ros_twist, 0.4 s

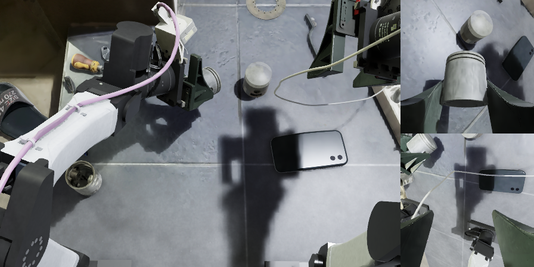R 302 -213 276, 30 40 -87, 4 -91 -40, 87. L 358 2 112, 46 -71 -54, -58 -70 42, 57. Camera -2 -6 848, 34 1 -94, 1 -100 0

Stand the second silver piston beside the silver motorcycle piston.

right_twist: {linear: {x: 0.048, y: 0.105, z: -0.054}, angular: {x: 0.67, y: 0.22, z: 0.12}}
right_gripper: {position: 0.087}
left_twist: {linear: {x: -0.010, y: -0.010, z: 0.073}, angular: {x: -0.38, y: -0.55, z: -0.21}}
left_gripper: {position: 0.044}
